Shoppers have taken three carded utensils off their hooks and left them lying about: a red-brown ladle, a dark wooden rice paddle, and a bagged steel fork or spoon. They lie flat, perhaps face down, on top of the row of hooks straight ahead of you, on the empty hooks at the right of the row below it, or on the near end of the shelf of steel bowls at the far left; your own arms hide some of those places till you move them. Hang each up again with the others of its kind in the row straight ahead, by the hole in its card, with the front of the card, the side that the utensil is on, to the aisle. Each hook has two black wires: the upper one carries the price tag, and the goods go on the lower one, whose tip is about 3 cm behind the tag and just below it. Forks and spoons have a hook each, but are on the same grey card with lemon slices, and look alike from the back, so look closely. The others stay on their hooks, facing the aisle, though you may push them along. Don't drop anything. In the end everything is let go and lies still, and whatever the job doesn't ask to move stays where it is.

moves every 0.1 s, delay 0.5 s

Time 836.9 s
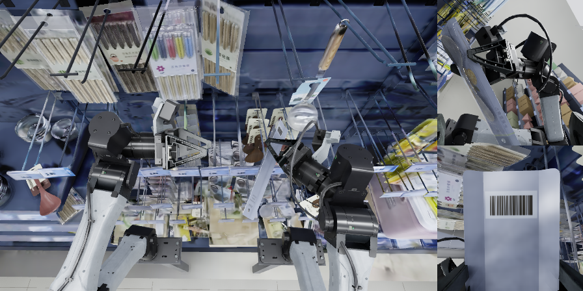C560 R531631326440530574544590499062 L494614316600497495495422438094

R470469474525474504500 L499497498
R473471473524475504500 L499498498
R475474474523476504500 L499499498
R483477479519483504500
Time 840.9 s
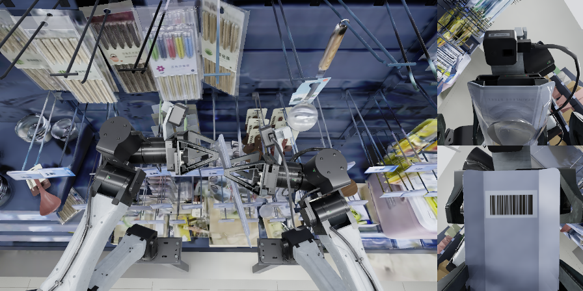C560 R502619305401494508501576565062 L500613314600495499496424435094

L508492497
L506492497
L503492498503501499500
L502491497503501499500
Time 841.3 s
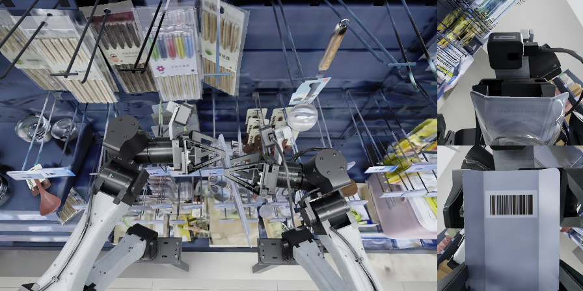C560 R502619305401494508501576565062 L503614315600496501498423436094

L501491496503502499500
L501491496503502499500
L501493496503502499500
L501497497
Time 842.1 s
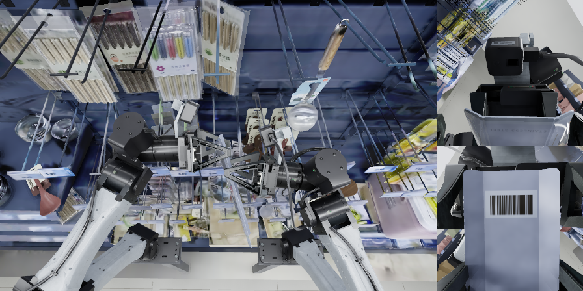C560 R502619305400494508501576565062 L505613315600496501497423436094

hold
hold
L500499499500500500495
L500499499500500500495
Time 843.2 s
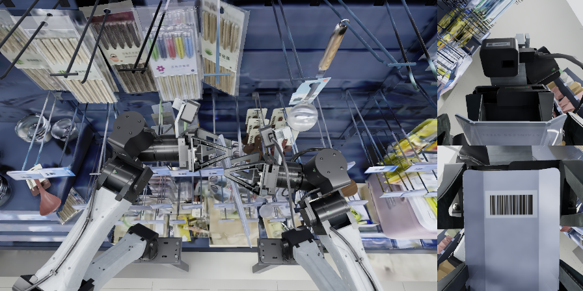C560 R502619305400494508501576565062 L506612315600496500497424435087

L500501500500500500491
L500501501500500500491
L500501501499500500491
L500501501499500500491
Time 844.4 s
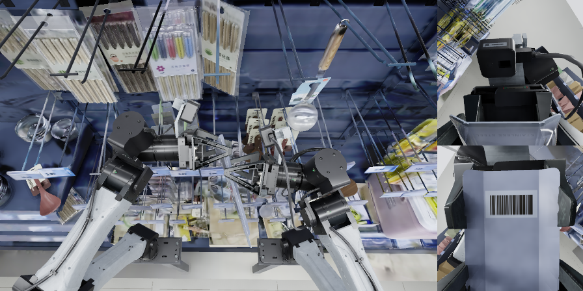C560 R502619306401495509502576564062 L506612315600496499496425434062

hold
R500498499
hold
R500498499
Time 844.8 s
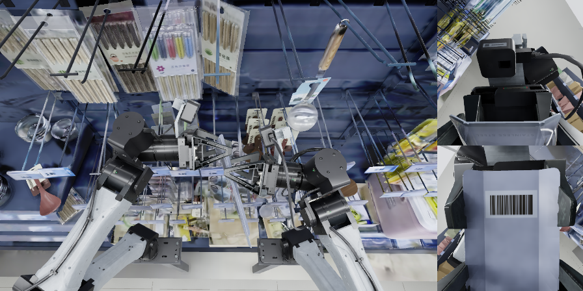C560 R502619306401495509502576564062 L506612315600495499496425434062

hold
hold
hold
R500498499
R500498499
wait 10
R500498500501500500532
R500498500501500500532
R500500500500500499519 L500498500
R500506502 L499493500503500498500
R500508502497500498500 L499492500504500498500
R500507502496500499500 L500492499504500498500
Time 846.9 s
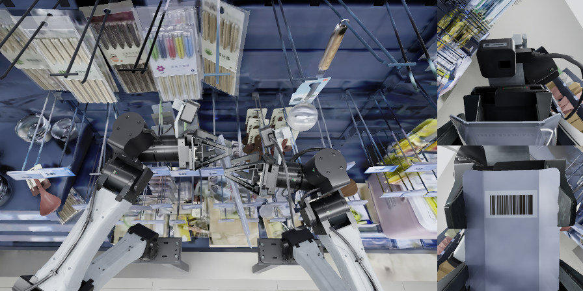C560 R502619306401495509501576565068 L506612315600496500496424435062

R506505495496497499500 L500493499504500498500
R512503487495493499500 L500493499503500498500
R521505489495495499500 L499494500
R526507491496497498500 L500495500
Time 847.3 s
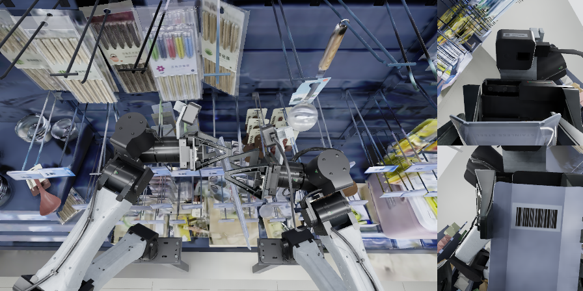C560 R503617305401493508501574567093 L506614315600497500498422438062

R519509496497498499500 L490501489505504501500
R509507497498498499500 L480505478509507502500
R501503497500498500500 L475508471511509502500
L478514462512510502500
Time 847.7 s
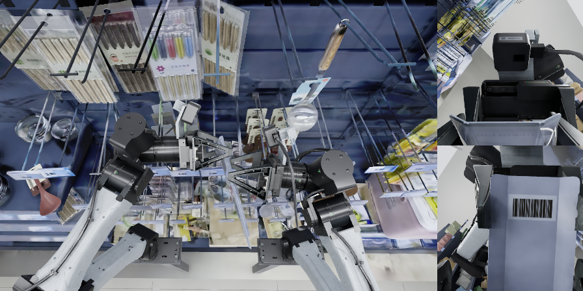C560 R504617304400494507500575567093 L506613315600496500497423436062

R500503501 L484524458512510503500
R500504502 L489529464508509504500
R500504502 L495533466507508504500
R500504503 L501534466506508504500
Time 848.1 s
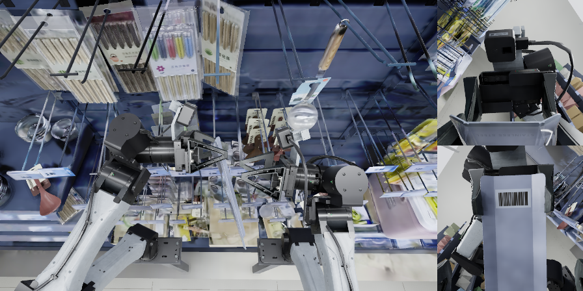C560 R511619304400495509502575566093 L502612312600496497495428430062

R500504503 L504536469504507504500
R500506505497502501500 L506534470505507505500
R500507507497503501500 L507534472506506506500
R500508509498503501500 L508535473506506506500
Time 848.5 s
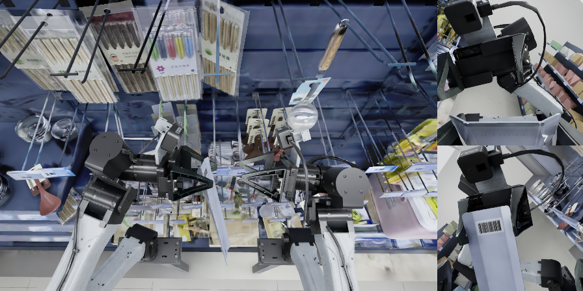C560 R511618304400495508502574567093 L497613300599497489490441420062

R494519511495504499500 L508538473506506508500
R488531512492504498500 L507539473507507509500
R488533511491505497500 L506534480506505508500
R488538509490506493500 L507536480508505509500
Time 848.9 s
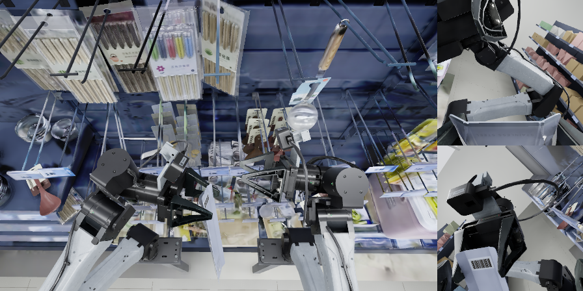C560 R511619304400495509502575566093 L498620285597500475478450416062

R487543507489507489500 L507538477510507510500
R487539504490505489500 L506534479509506509500
R489540501490505486500 L508537480510507510500
R490541500490505483500 L511540479512508511500
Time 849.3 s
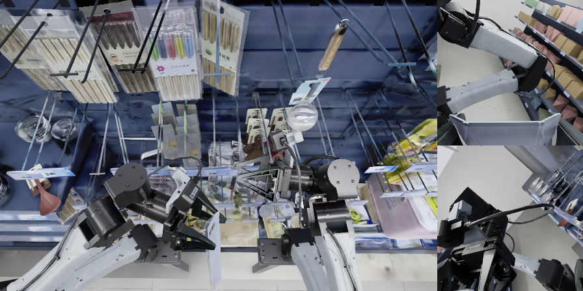C560 R508623305400496508502578563093 L500628273592507461467456416062

R493532499492504486500 L510535483510506511500
R494531497492504483500 L510535481513507511500
R495531496492503481500 L509534480516508511500
R495533491492501478500 L510533476520510511500
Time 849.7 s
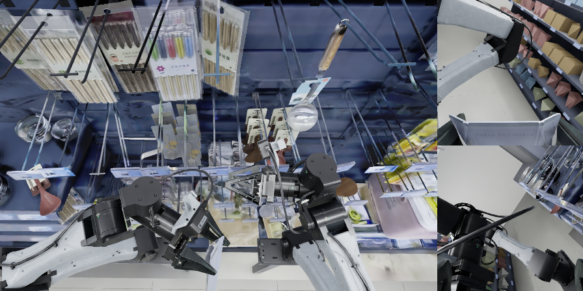C560 R503634304401505509510583554093 L501634263586515451459463417062

R498536492491502476500 L510530477522511510500
R502536492492502475500 L511528483523510509500
R504534491493502475500 L510527486523510509500
R506533491493502475500 L510529488523510509500
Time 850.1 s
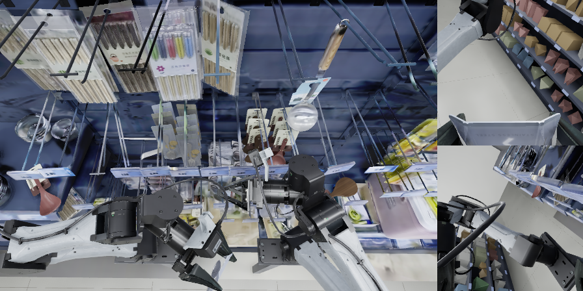C560 R501645302403522510524586546093 L505642255578528444452468418062

R507532490494502475500 L509532488523511510500
R508530491494502475500 L508536490523511510500
R509528491493502475500 L508537490522512510500
R510526491493503476500 L507540493522513510500
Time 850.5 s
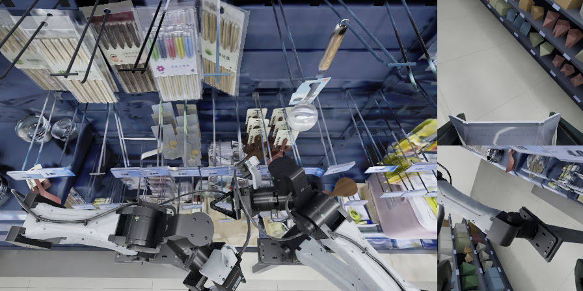C560 R499656297411545504543582539093 L509650246565547440443477421062

R511526490493503476500 L506541495522513511500
R512525488494503476500 L504541499521514511500
R512524488494503476500 L501541502521515510500
R512523488495503475500 L499540505520516510500
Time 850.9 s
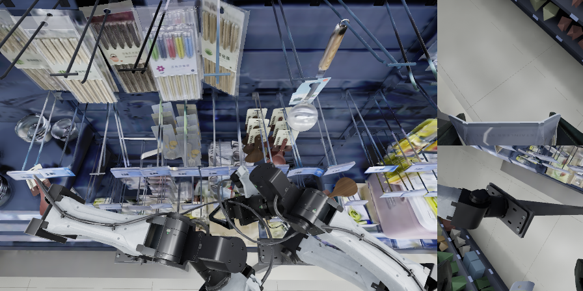C560 R500666293423564500560572536093 L514658240553563443436486424062

R512523488495503475500 L496539507520518511500
R512522487495502476500 L496536509519518511500
R512520487496502477500 L495533510519518512500
R510512492497503483500 L491524509514513510500
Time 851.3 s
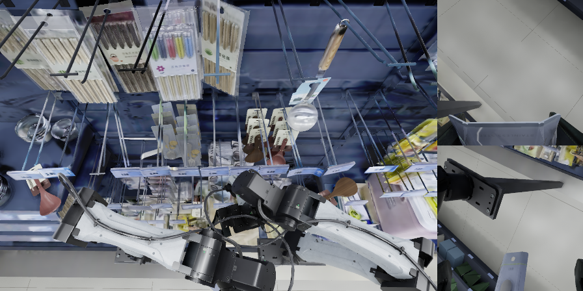C560 R503675289442581494575556534093 L519670237539578451427493432062

R509509492498503485500 L490519511512512509500
R508507493499503487500 L489516512511511509500
R508509491498501486500 L491516512511511509500
R507507493498502488500 L490515512509509509500
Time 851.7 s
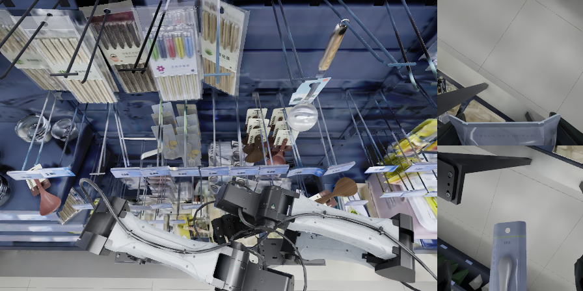C560 R506685283469594488588533533093 L523682237523589462417498445062

R506505495499502489500 L488514514508507510500
R506503495499502491500 L488511514507505509500
R506503495499502491500 L489510515507504509500
R507504495499502491500 L489510516507504509500
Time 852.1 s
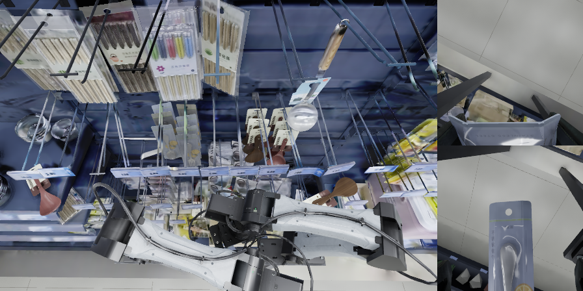C560 R508690280483598486592521534093 L524686239515594468411499455062

R507504495500501490500 L489511517507504509500
R506503496500501491500 L488510515506503509500
R505501498500502493500 L487508512505502508500
R504498500500502495500 L487507509504501508500
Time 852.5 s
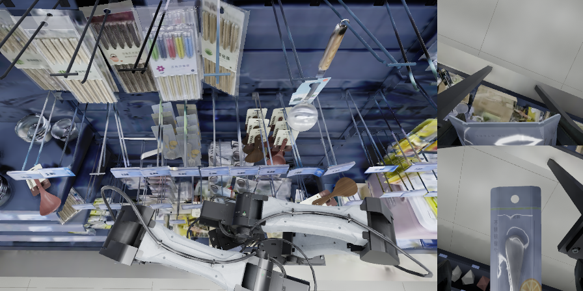C560 R509693278492598485593513534093 L525689240511595472408499462062

R504497500500502496500 L487506507503501508500
R504497500500502496500 L487506507503500508500
R505498500500502496500 L487506507503500508500
R504499500500502497500 L488506506503499507500
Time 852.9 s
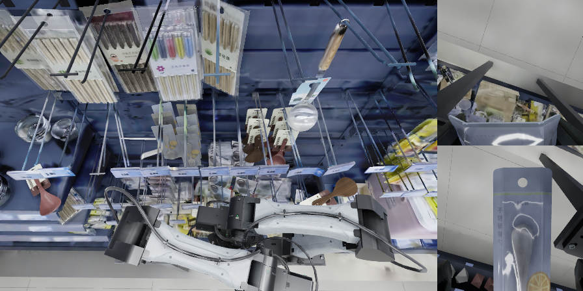C560 R510695276498599484593507535093 L525690243509596475406499465062

R503500500 L491504505502500505500
L494502503
L497500501
hold
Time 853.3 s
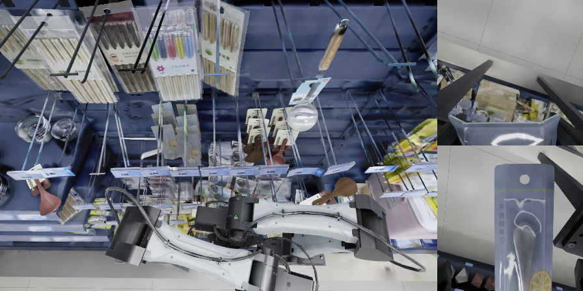C560 R510694276499599484594506534093 L525690243507597476406498466062

hold
hold
hold
R498510499500499503500
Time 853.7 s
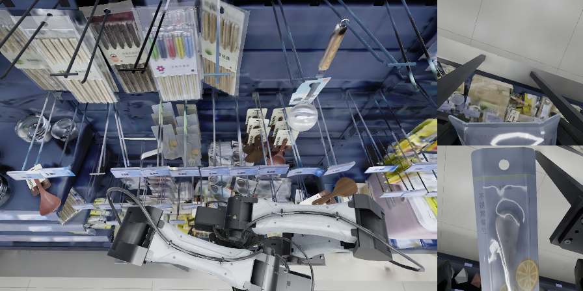C560 R511694276502599484594504533093 L522691245502597477406494466062

R496518499501498505500
R495524498501498506500
R494523498501498506500
R493516500501499507500
R494513500501499506500
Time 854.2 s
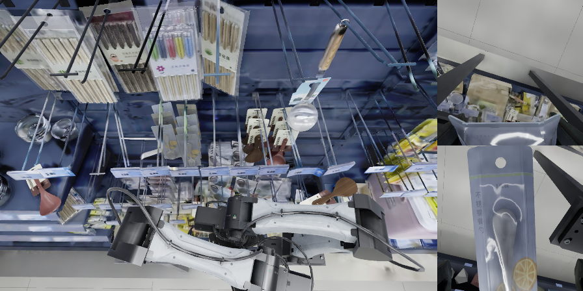C560 R511694276502599484594504533093 L522691245501597477406493466062

R496512499500499504500
R498513499
R499513498
R500514498
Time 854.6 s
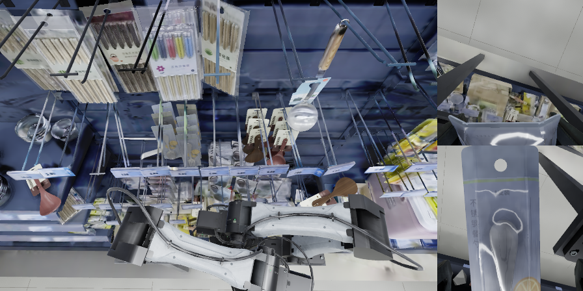C560 R511700276500599485594505534093 L522691245501597477406493466062

R500514497
R500513498
R501510498
R500508498
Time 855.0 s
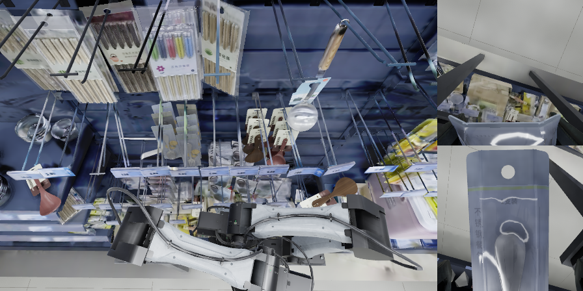C560 R510702276497599485594508534093 L522691245501597477406493466062

R501506498
R502506498
R502506499
R502505499
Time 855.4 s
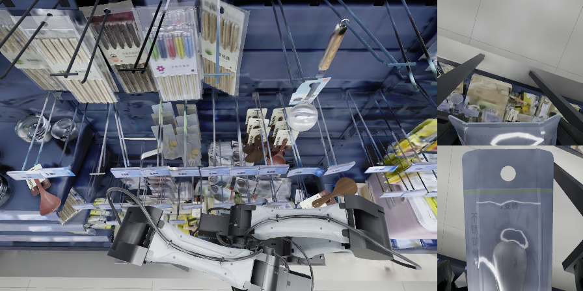C560 R510705275497599485593508535093 L522691245501597477406493466062

R500502499
hold
hold
hold
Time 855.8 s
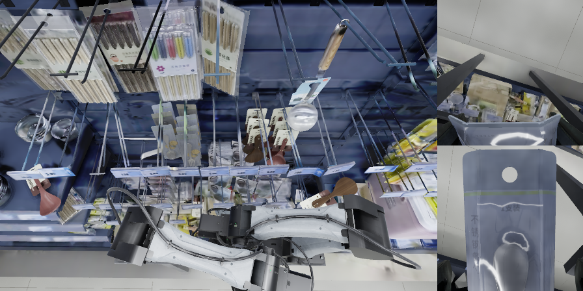C560 R510706275496599485593509535093 L522691245501597477406493466062

R500500499500500499495
R500500499500500499495
R500500499500500499491
R500500500500500499491
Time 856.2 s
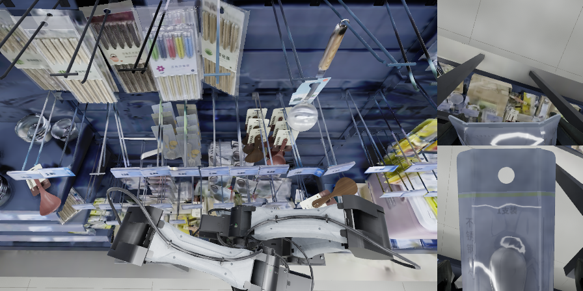C560 R510707275496599485593509535093 L522691245501597477406493466062

R500500500500500500491
R500499500500500500491
R500499500500500500491
R500499500500500500491
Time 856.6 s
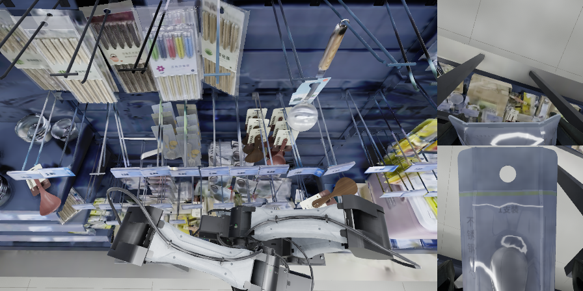C560 R510707275496599485593509535088 L522691245501597477406493466062

R500499500500500500491
R500499500500500500491
R500499500500500500491
R500499500500500500491
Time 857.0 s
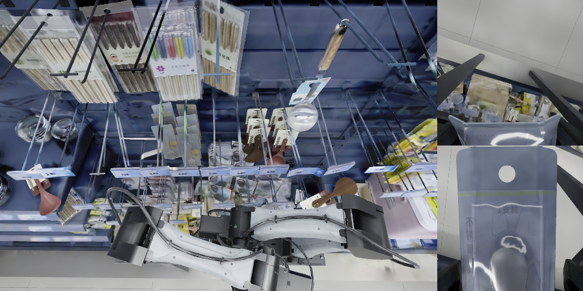C560 R510707275497599485593508535076 L522691245501597477406493466062

R500499500500500500491
R500499500500500500495
R500499501500500500495
R500499501500500500495
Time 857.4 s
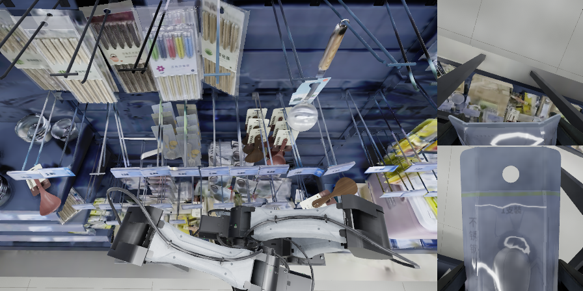C560 R510707275497599485593508535063 L522691245502597478406494466062

R500499500500500500506
hold
hold
L499501500500500500532
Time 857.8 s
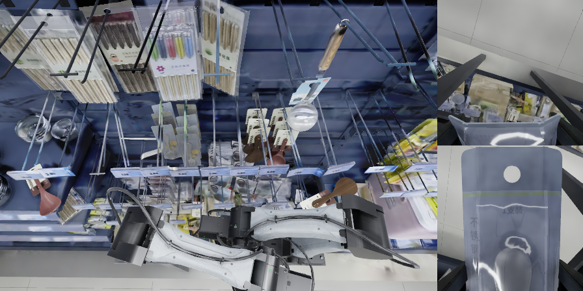C560 R510707275497599485593508535062 L522691245502597478406494466062

L499501500500500500532
L499501500500500500518
R498499501
R498500501
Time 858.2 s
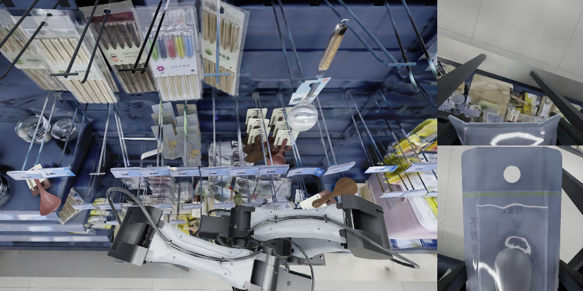C560 R510707275497599485593508535062 L522691245502597478406494466062

hold
L497494503500500501500
L494487505500500502500
L495477507
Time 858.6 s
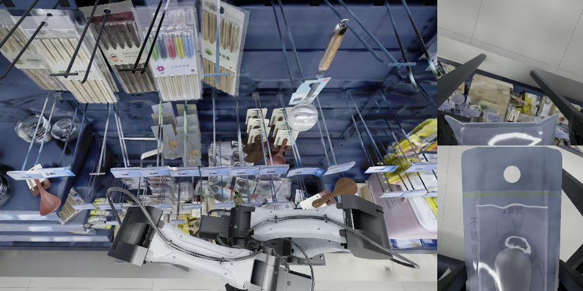C560 R511707275498599485593508535062 L522691245502597478406494466093

L498468508500499500500
R499504510496499505500 L495467518501492499500
R499508520492497510500 L489470528502486498500
R502515527490500513500 L481472537503481498500
R505521524490500515500 L478471541504479497500
R502519516492499514500 L479478536504481498500
R499518513494501515500 L479481536504481498500
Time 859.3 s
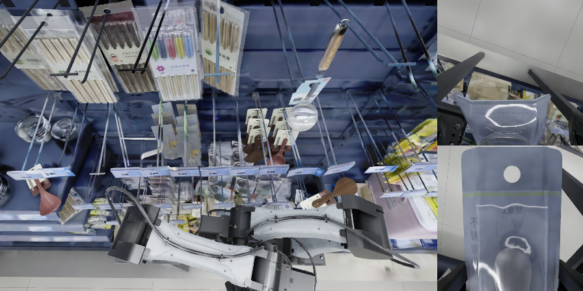C560 R510707275497599484593508535062 L522686246501598478407493465093

R496519514495505516500 L478483537504481498500
R498519511495506513500 L480485533504483498500
R497518511496508513500 L479483534504482497500
R494517511497510513500 L477483535505481497500
